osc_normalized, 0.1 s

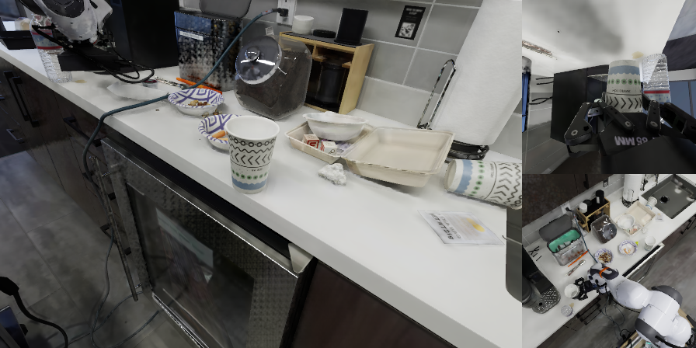R 560 261 114, 39 82 -42, -90 43 2, 76. Camera 200 -692 299, 67 49 -56, 64 -77 9

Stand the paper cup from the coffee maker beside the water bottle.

[-0.021, -0.004, -0.057, -0.002, 0.002, -0.015, -0.73]
